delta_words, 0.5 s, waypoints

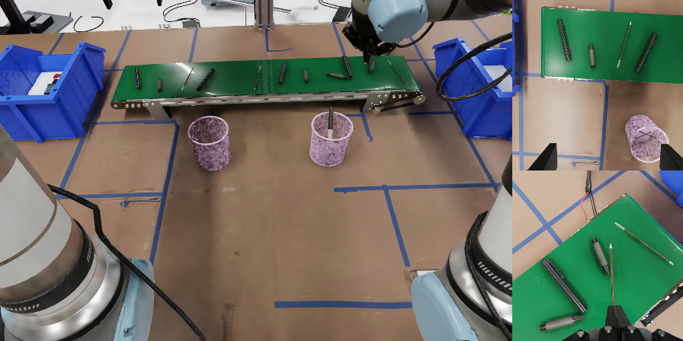R 255 466 714, 24 92 32, 78 1 -62, 2. L -236 298 640, 0 100 0, 100 0 7, 89. Camera 614, -2 78 63, 100 3 0

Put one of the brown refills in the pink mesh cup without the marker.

R left 178 up 6 near 36 tipnear 7 cw 1 tipleft 11 close 1
